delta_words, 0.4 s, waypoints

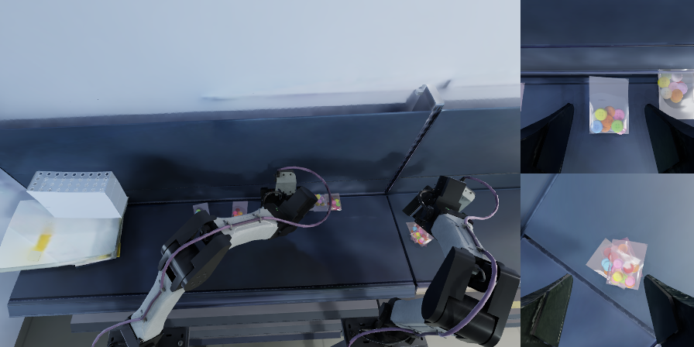R 491 833 395, 47 77 44, 64 5 -76, 81. L 61 878 480, -4 58 81, 100 1 4, 80. Camera 914, -1 82 57, 100 1 0

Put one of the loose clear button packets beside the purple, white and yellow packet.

R right 17 down 25 near 16 tipnear 4 cw 8 tipleft 2 open 1 L right 0 ccw 1 open 1
